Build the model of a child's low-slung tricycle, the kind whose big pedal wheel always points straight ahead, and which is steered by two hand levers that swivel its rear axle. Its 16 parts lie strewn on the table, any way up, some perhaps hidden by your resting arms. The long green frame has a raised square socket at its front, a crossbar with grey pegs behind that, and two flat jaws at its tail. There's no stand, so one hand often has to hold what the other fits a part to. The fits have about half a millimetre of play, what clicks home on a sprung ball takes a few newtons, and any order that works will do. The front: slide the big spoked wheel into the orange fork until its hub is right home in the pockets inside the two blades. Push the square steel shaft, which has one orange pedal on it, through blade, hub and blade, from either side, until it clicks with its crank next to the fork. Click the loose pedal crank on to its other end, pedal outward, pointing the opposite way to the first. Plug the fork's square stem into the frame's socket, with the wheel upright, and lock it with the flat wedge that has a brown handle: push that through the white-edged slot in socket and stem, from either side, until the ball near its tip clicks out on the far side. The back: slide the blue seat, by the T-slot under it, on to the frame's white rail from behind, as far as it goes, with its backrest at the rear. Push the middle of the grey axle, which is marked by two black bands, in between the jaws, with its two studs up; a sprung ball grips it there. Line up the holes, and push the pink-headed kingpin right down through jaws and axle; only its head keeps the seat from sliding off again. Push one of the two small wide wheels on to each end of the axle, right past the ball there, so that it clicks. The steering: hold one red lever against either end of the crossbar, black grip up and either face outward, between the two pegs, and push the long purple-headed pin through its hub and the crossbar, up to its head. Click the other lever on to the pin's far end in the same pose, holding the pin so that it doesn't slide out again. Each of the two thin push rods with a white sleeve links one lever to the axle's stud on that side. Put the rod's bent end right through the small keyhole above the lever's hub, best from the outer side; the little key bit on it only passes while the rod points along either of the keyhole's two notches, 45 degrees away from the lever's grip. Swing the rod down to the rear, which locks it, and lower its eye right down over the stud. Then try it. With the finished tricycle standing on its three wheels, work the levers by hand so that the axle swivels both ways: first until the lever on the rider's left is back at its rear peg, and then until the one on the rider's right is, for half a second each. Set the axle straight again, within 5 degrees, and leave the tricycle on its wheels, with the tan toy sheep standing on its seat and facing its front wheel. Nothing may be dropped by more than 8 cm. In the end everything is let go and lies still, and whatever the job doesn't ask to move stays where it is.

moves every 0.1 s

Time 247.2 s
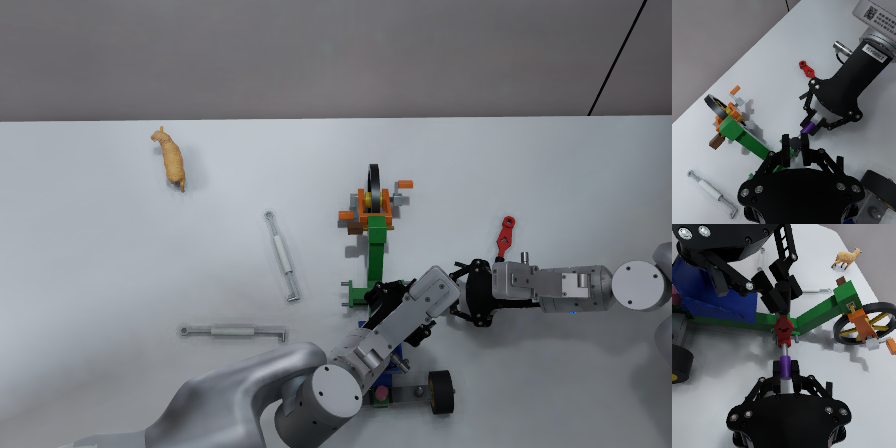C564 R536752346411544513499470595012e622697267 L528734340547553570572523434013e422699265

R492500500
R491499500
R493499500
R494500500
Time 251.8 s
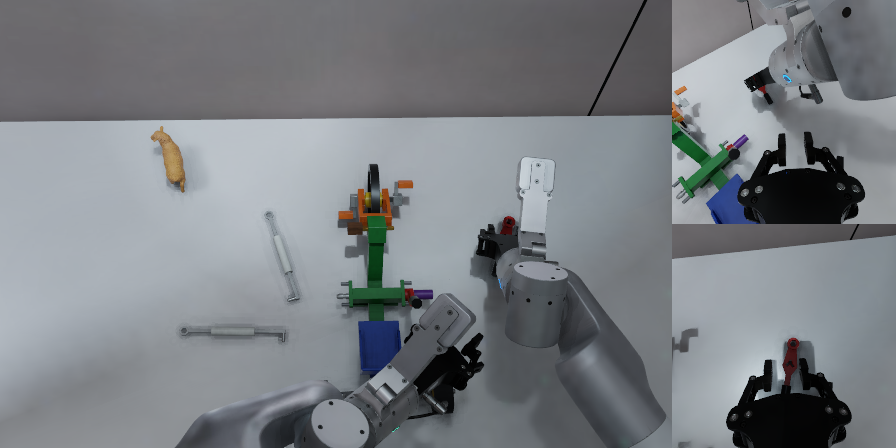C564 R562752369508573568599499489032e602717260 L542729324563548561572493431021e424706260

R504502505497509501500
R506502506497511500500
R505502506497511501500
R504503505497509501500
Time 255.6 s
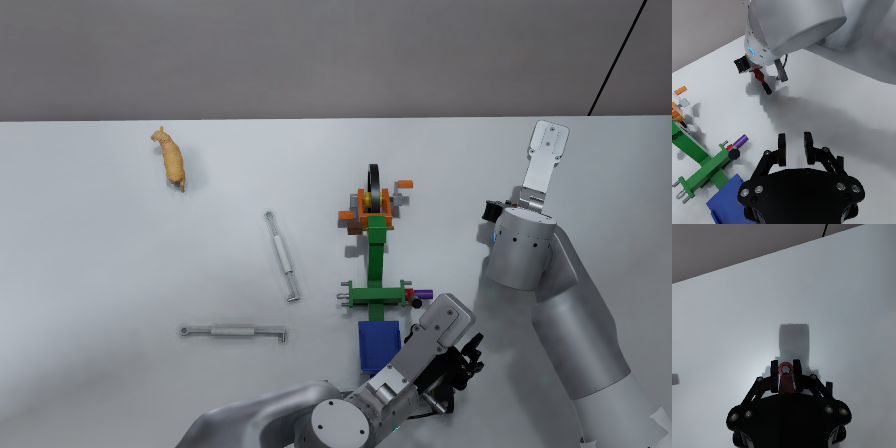C564 R567753379520577560595498470017e589715269 L542729324563548561572493431021e424706260

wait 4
R500499498501502502490
R501499496501504505490
R502498492501507511490
R503496489502509514490
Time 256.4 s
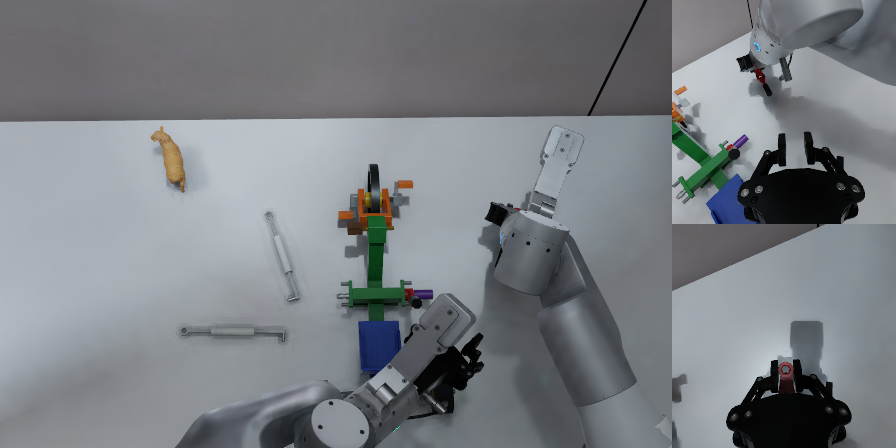C564 R568752376516579560593509463017e589717266 L542729324563548561572493431021e424706261

R504496488503509515490 L504501503503501500508
R505497487503510516490 L507503506506501499508
R507497487503510516490 L513506511510502499505
R507496487503510515490 L518509515514503499500
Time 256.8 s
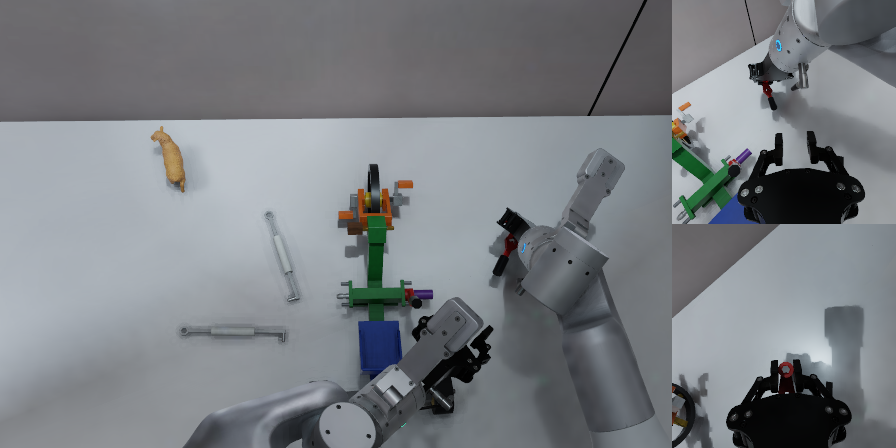C564 R569750371506578562582532452017e589722259 L545730328565538566571502429028e427707261

R507496487502510515490 L520511516516503498500
R506496487502510516490 L520512516516503498500
R505496487503510516490 L520512516512502499500
R505497487503510515490 L519511516508501500500
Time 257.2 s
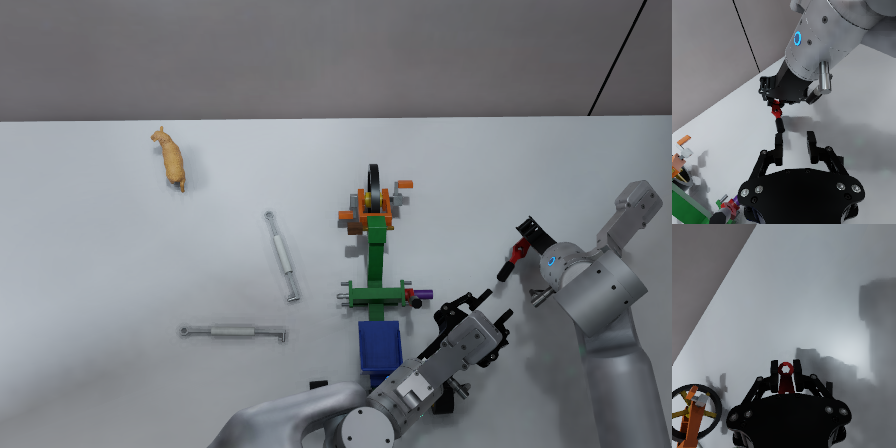C564 R571748366497576564565551443017e589726251 L553734335568523570569515429028e433710264

R502498492501506509490 L513505510504501500500
R502498492501506510490e506503489 L508502506
R503496490503508515490e507505484 L507501506
R510497488503510514490 L505500504
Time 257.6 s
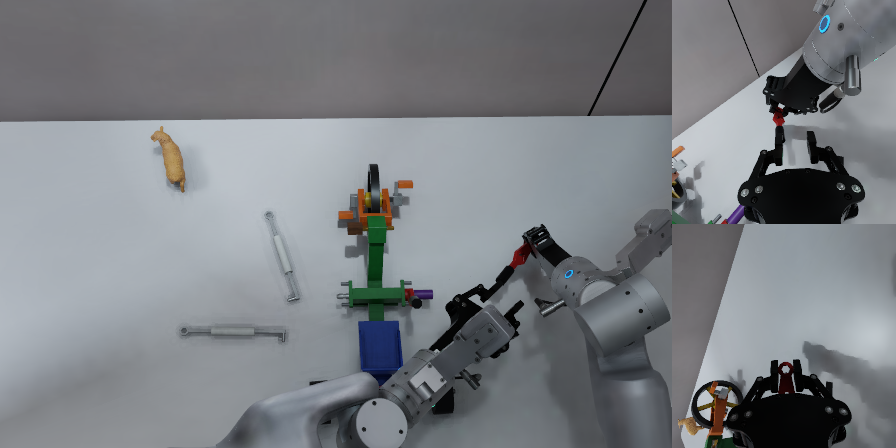C564 R572747362490573567548563439017e589729245 L557735338568522570568517429028e437710266

R509497489502509513490 L502499501
R503497492501506509490
R502498494501505507490e510501490
R501498494502505508490e513501489
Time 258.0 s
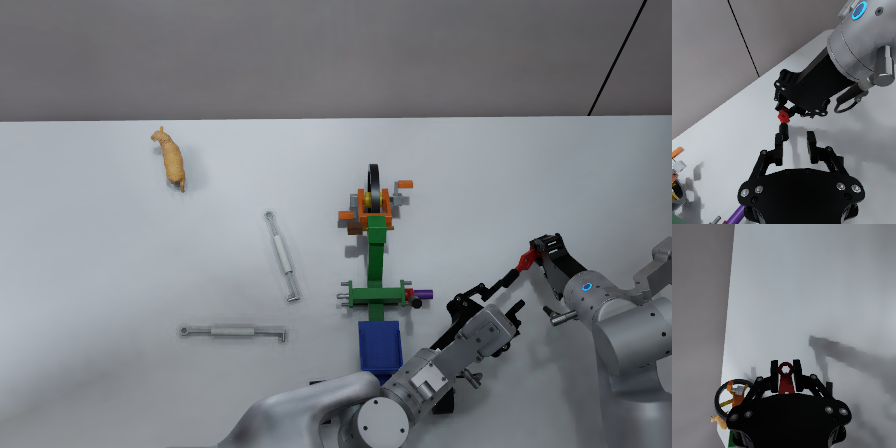C564 R572746359486570570532570436017e589730240 L557735338568522570568517429028e437710266

R506499493502505507490
R505499494501504506490
R505499495501504506490
R501498495501504507490e508500491
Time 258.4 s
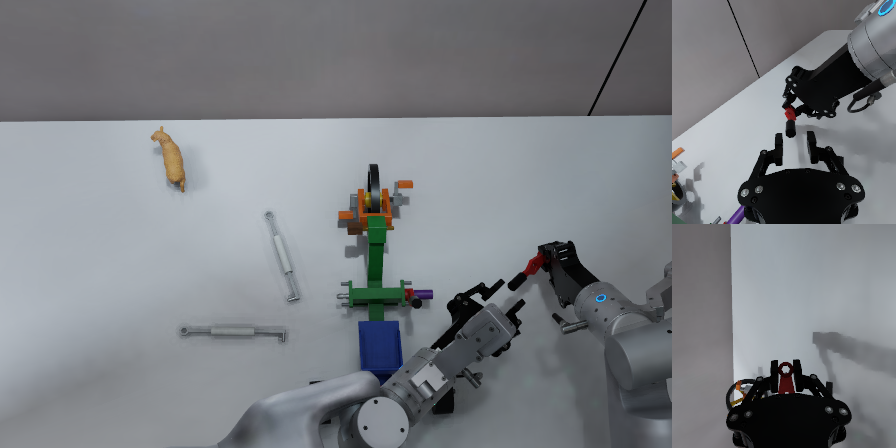C564 R574745357483567572521574436017e590731236 L557735339568521570568517429028e437710266

R501499496500502504490e510499495
R504500499
R502500500
R502500500
R502500500
R503500500
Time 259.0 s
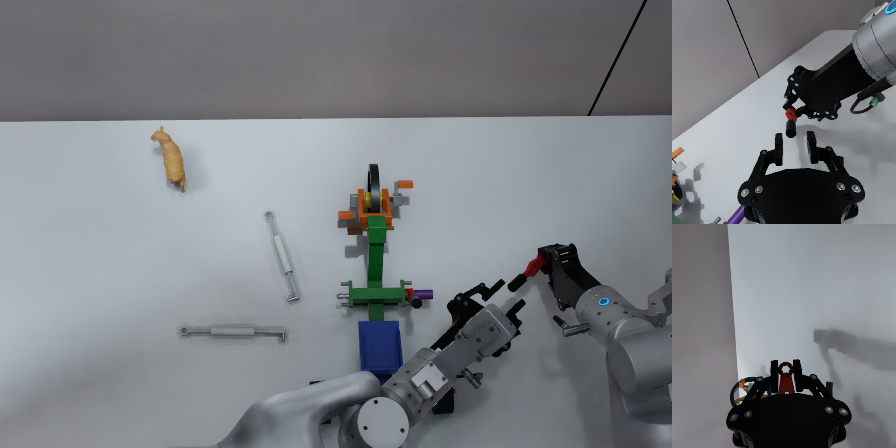C564 R574745356482567572519575436017e592731235 L557735338568521570568517429028e437710266

hold
hold
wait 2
L504502505501501498500
L507503510501502497500
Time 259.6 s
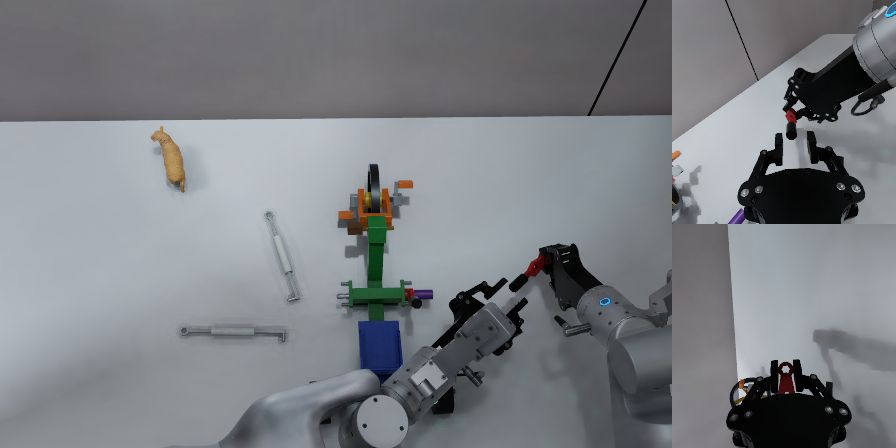C564 R574745356483567572519574436017e592731235 L558735339570520569567516428028e438710266

L505504508
L505502507
L506502507501501499500
L506502507
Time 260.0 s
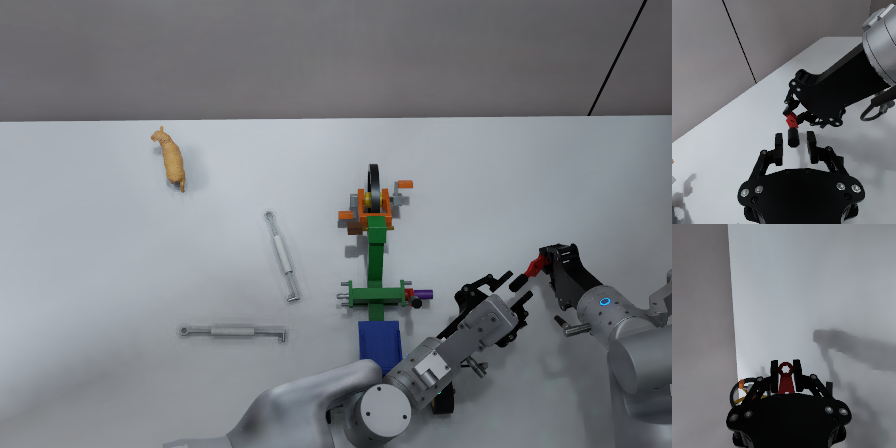C564 R574745356483567572519574436017e592731235 L560737342571518568567515427028e441711267

L505502506
L504500503
L503500504
L504501505
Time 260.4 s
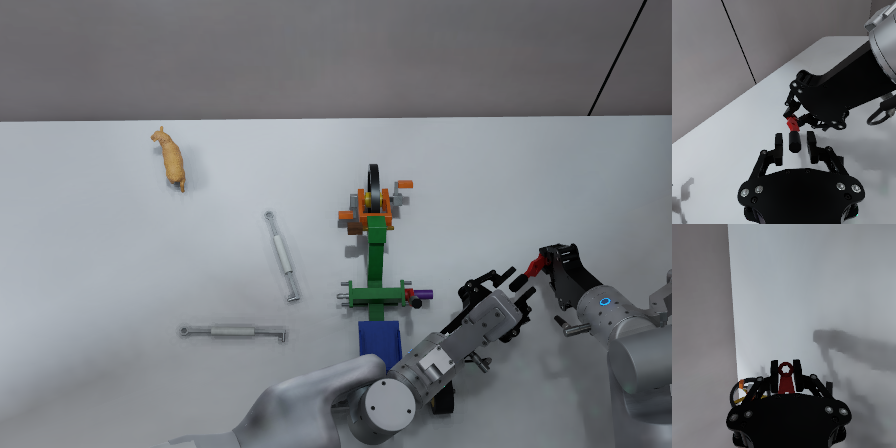C564 R574745356483567572519574436017e592731235 L561737344571518568567515427028e442711268

L504501504500500499478
L503500503500500499478
L501500502500500500482
L501500501500500500489
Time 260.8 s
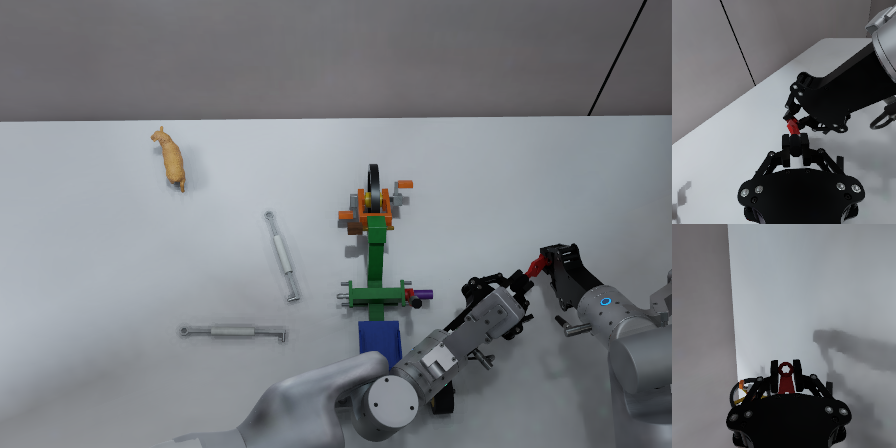C564 R575745356483567572519574436017e592731235 L563737345571517568566515427012e443711268

L500500501500500500489
L500501501500500500489
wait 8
R499500500500500500514
R499499499500500500509
R499499499500500500506
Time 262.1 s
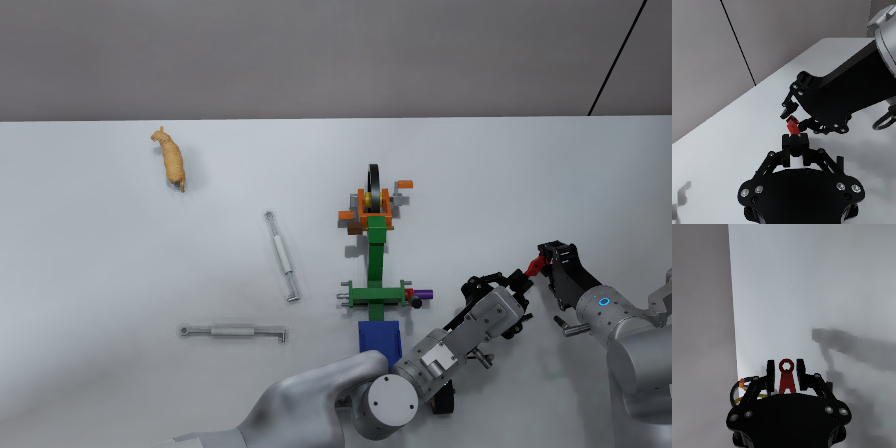C564 R574745356482567573519575436026e592731235 L562737345571517568566515427012e444711269

hold
Re505499499
Re505499499
hold
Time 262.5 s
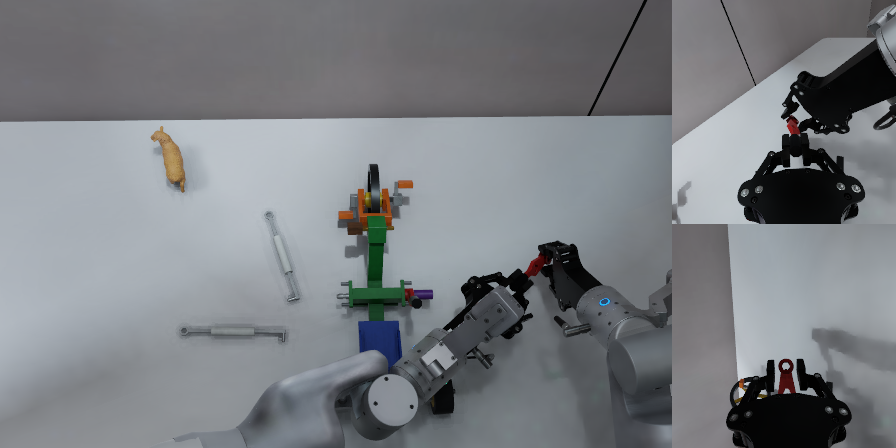C564 R574745356483567572519574436026e593731235 L562737345571517568566515427012e444711269

hold
hold
R502496496
R502492491
R504487485
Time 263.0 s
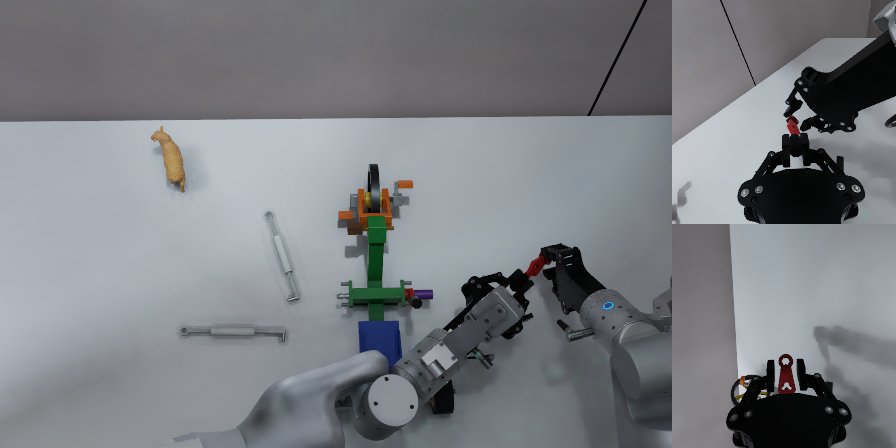C564 R574742353483567572519574436026e594731233 L563737345571517568566515427012e444711269

R505483481
R505485484e516498490
R503488488e518496493
R500495493502498498500 L496498492
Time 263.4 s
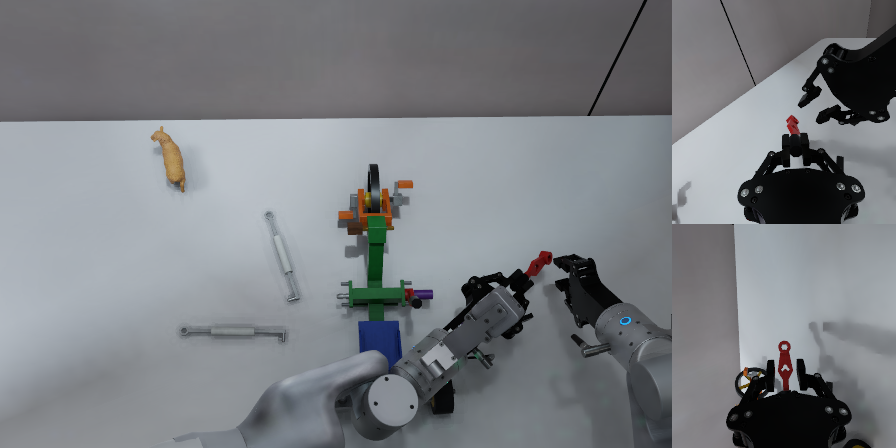C564 R576737348483566573519575437026e599730230 L563737344571517568566515427012e443711268

R496499498504495497500 L492496484500500498490
R495503499506493496500 L486496476500499496490
R495502499507491495500e520494488 L483496470499499496490
R495504498506491495500e521493489 L484497468499500497490
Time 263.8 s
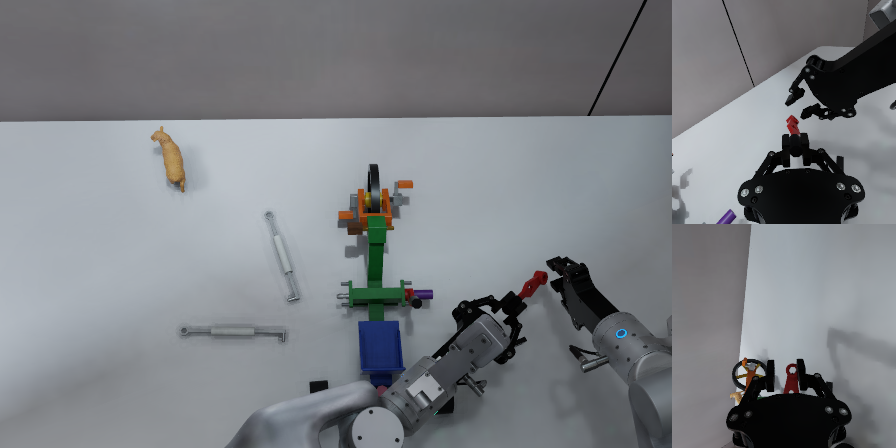C564 R574737348478560577530579446026e604729225 L558734334572513569568512427012e436712263

R495503498507491494500 L479493474498499497490
R493504498507489494500 L474491477496498497490
R495504498506491495500 L477492484497498498490
R497504499505493495500 L475491494495498500490
